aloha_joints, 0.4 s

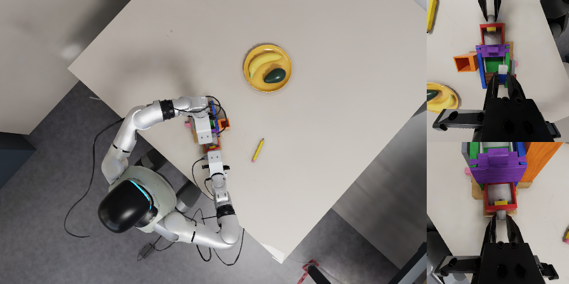R joints -56 -68 85 -22 74 16 -4, 267 -65 42, 41 58 -70, 81 -58 -1, 18. L joints -101 35 -103 38 -38 -9 -83, 318 51 138, -15 -16 -98, -77 63 2, 16. Camera 266 -65 1327, 3 3 -100, 71 -70 0
[-1.769, 0.615, -1.802, 0.663, -0.657, -0.155, -1.452, 0.20, -0.974, -1.191, 1.487, -0.384, 1.299, 0.275, -0.073, 0.21]

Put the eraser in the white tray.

[-1.750, 0.557, -1.830, 0.710, -0.684, -0.084, -1.380, 0.00, -0.974, -1.191, 1.487, -0.384, 1.299, 0.275, -0.073, 0.00]
